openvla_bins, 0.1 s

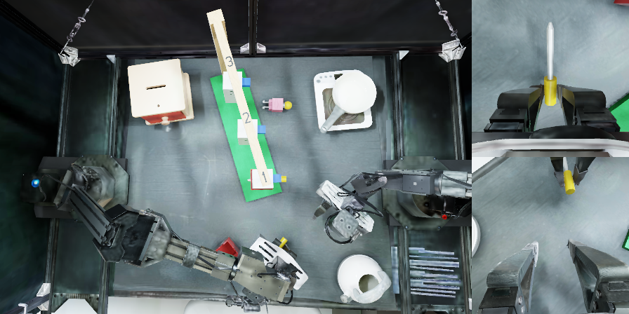R 228 176 750, -45 61 65, -73 -67 13, 35. L 124 245 778, 14 -3 99, -78 -62 9, 14. Camera 851, -5 -11 -99

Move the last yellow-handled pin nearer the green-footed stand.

128 128 128 128 128 128 135 131 128 133 127 128 131 0
